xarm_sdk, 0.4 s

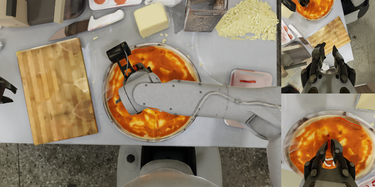R 373 112 27, 31 17 -94, 48 -88 -1, 9. L 300 409 282, -15 -41 -90, -94 34 0, 20. Camera 302 11 833, -1 11 -99, 0 -99 -11
right.set_servo_cartesian([372.9, 112.3, 26.7, -179.6, -20.5, 28.2])
right.set_gripper_position(62)
left.set_servo_cartesian([299.8, 408.6, 281.7, -179.8, -26.0, -110.1])
left.set_gripper_position(144)

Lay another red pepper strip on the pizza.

right.set_servo_cartesian([372.2, 113.2, 28.0, -180.0, -20.4, 28.4])
right.set_gripper_position(119)
left.set_servo_cartesian([299.7, 408.6, 281.7, -179.8, -26.0, -110.1])
left.set_gripper_position(148)
